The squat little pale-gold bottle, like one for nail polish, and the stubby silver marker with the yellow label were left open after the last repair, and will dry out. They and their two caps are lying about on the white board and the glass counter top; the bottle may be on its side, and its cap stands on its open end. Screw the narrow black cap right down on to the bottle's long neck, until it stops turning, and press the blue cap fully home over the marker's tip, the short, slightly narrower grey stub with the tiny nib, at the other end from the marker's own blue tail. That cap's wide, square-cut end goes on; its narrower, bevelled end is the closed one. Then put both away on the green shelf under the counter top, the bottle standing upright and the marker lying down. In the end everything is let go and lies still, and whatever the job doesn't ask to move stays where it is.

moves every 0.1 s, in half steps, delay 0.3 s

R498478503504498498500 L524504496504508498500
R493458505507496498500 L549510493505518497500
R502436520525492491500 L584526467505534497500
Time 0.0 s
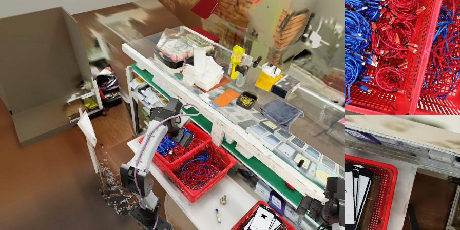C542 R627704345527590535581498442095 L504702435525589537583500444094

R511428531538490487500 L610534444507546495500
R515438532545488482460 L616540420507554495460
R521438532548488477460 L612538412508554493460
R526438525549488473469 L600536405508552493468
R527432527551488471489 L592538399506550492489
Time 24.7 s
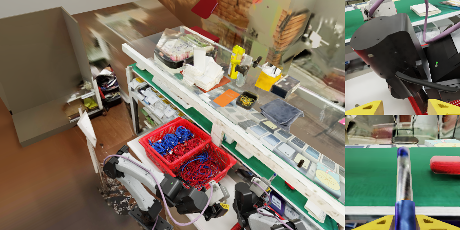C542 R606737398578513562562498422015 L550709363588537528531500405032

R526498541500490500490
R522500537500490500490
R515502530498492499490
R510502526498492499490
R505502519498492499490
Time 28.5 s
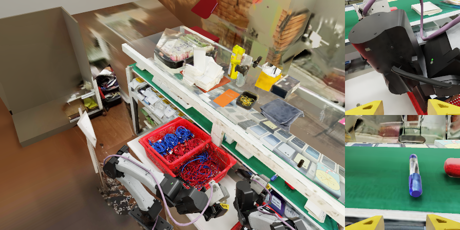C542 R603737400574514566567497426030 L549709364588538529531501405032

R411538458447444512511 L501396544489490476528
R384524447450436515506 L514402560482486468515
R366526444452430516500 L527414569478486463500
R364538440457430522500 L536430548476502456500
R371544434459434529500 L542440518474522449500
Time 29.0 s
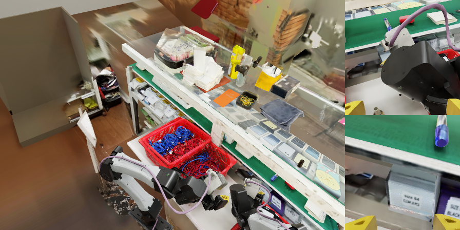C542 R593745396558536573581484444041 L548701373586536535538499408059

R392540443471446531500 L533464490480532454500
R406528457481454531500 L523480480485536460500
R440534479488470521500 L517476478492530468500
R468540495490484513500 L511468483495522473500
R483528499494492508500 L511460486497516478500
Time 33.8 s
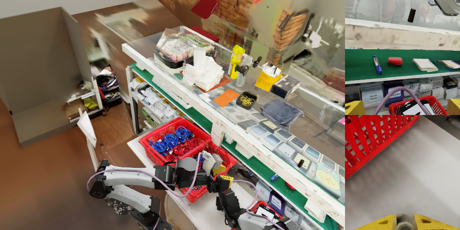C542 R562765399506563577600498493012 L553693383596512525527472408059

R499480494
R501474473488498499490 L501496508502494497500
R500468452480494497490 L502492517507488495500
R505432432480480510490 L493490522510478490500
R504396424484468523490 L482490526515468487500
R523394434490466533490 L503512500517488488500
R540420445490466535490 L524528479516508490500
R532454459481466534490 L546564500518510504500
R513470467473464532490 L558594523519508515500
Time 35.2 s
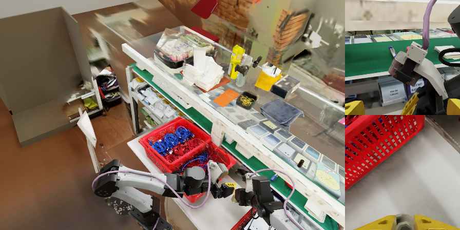C542 R575739392473569567596525512012 L560712388594515532534489407059

R487466487496480512490 L545526520504506495500
R484488478494486508490 L529500505505506491500
R491494483495492506490 L517484501503504490500
R491498485496494505490 L509476502503502487500
R490496487498494503490 L506476502503500490500
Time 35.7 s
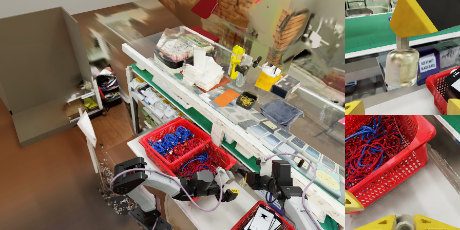C542 R582722399462562569592533520012 L568730393593523528530495405059

R491496488498494503490 L506482502502500491500
R491496488498494503490 L505486504502500494500
R492494491 L505488504
R495494493 L503494502
R498492496 L503496500
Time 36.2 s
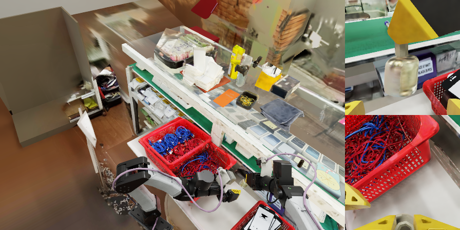C542 R581723398460563567591535522012 L569729393594520527528495404059

R498492499
R500490500
R502490501
R500492500
R501494498
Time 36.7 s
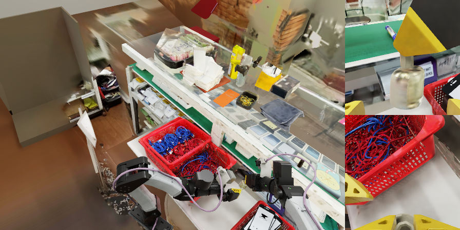C542 R580723397458563565590536523012 L569728393595518527528495404059

R501496498
R501496498
hold
hold
hold
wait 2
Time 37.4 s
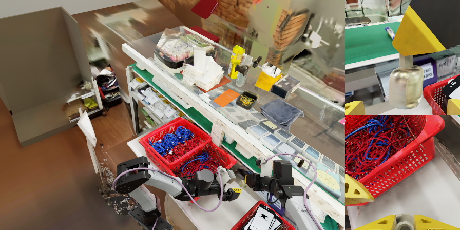C542 R581722397458563566590536523012 L569727393595518527528495404059

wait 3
L513504503
L525504504
L535504507500500497500
L538500507
L535494507501500493500
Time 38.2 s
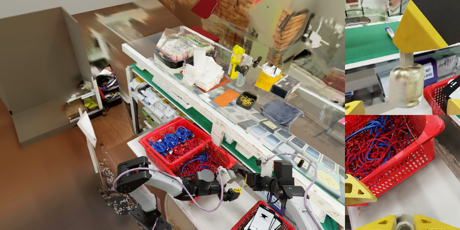C542 R581722397458563566590536523012 L570728394595518527528495404059

L532486507502500491500
L525484507502500491500
L521486509501500493500
L515490507501500493500
L512492507
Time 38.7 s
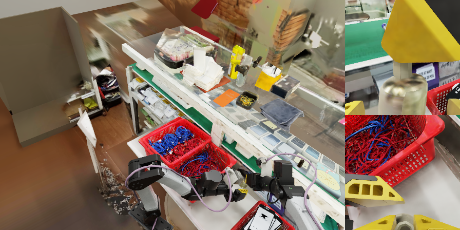C542 R581722397458563566590536523012 L577730395594520527528495404059

L508492503
L505492504
L502490504
L500490503
L500492503
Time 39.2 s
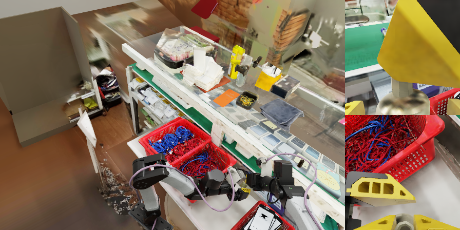C542 R581722397458563566590536523012 L580730395595519527528495404059

L500494503
L500494503
hold
hold
hold
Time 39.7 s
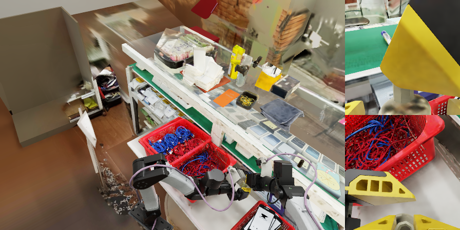C542 R581722397458563566590536523012 L580729396595517527528495404059

hold
L500504500
hold
L498502499499500502460
L498502499499500502460
L498502499499500502460
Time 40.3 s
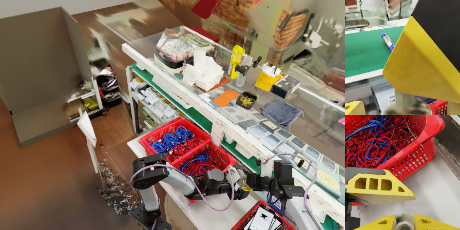C542 R581722397458563566590536523012 L580729396595516527528495404059

L498500499499500502468
L498500499499500502468
L498502499499500502468
R499500502500502500530
R499500502500500500530
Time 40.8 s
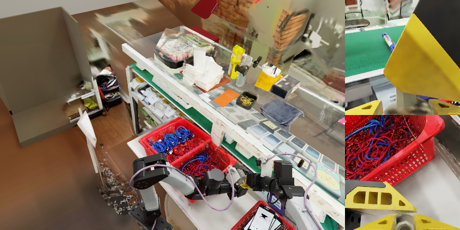C542 R581722397458563566590536523012 L580729396595516527528495404032

R500500500500502500523
L500494500
L500492500
L501490498
R505494491 L500490500
R508486483 L500490500
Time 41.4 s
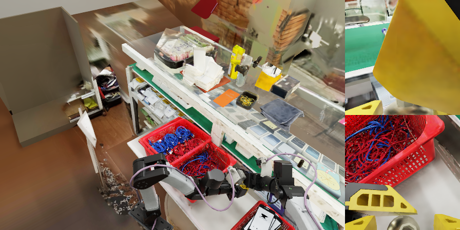C542 R581722397458562566590536523042 L580730396594519527528495404032

R520468465 L502492501
R531456448 L500492500
R539462431488500499500 L495498513512490501490
R534478420478498498500 L488502529522478507490
R547462443479508491500 L459512552533462516490
R563432468484520485500 L435518571541450522490
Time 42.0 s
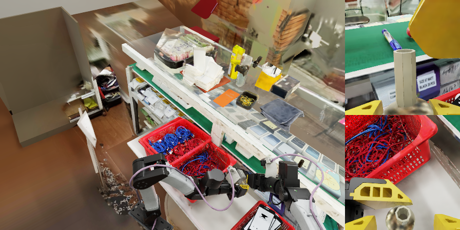C542 R585717393461562568591535521042 L580730396595518527528495404032

R576404491491528475500 L450496532552456518490
R581406500492532468500 L475480490559464516490
R591436497483534466500 L503472451559472513490
R600464492474538465500 L513470441557472509490
R614474485473540466500 L506478457553464511490
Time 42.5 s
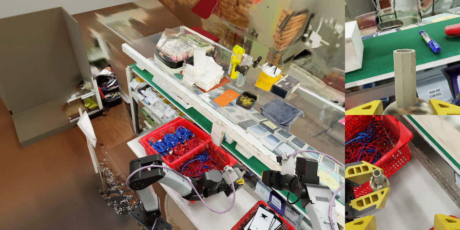C542 R596699388473565571595528510042 L574727402586515548546516413032

R621470478477540467500 L495482468548458510490
R615470489487536472500 L488486463541460509490
R604474503496532476500 L489492449535468510490
R571514513491520485500 L490498454525476510490
R544548519485512493500 L487504467518482509490
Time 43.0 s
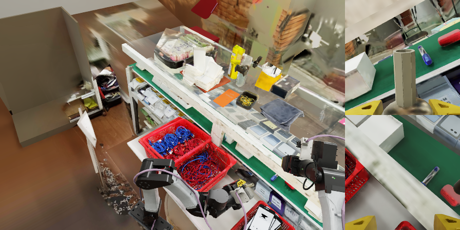C542 R615682389504568574599509487042 L578722387580501560553545428032

R523552516487506497500 L488508493511484509490
R515542514488502499500 L492512501507488508490
R513526513494502498500 L496516502505492507490
R511508511 L498518499504496508490
R510508510 L501520496504498508490
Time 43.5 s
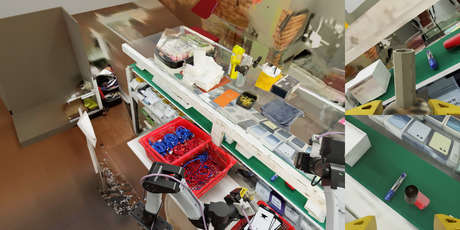C542 R625682390517569571597501476042 L577720379574494567558555440032

R510510510 L502522497504498508490
R508510509 L502520497502498507490
R507508508 L501514498
R503506505 L501504498
hold
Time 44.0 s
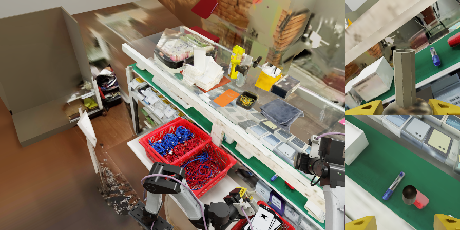C542 R626683391518569570597500475042 L576721379572495569559556442032

R500494497
R500492497
R500494497
R500492497
R498494499
R498494499
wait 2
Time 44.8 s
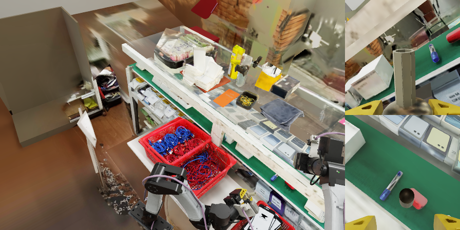C542 R627685392518570569597500475042 L577722379572495569559557443032

hold
R503510505
R506520512
R510530520
R510538523
R507532523500498500492
R506530525500498500492
R504526521
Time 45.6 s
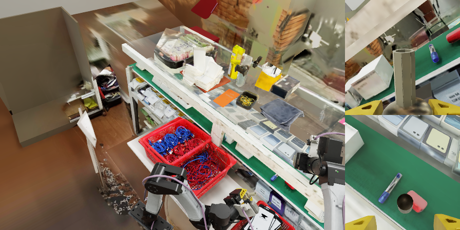C542 R628687393518570569597499475042 L577722379572495569559557443032

R504528518
R502530517
R502530514
R503526512
R500528510
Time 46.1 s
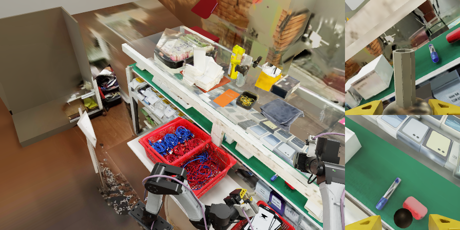C542 R629690396519569570597499475034 L577722379572495569559557443032

R501524508
R499526507
R501526506495498503500
R501526506495498503500
R501522506
